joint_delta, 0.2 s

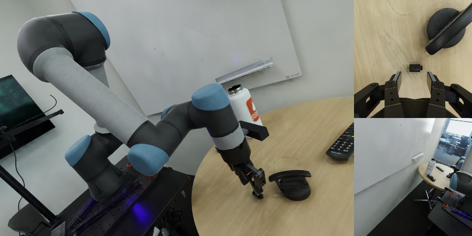R joints -259 -55 114 -148 -90 -57, 510 231 58, -1 0 -100, 93 -38 -1, 43. Camera 771 -50 455, -79 54 -31, 61 63 -48

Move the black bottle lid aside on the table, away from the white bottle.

R499465496535502499499
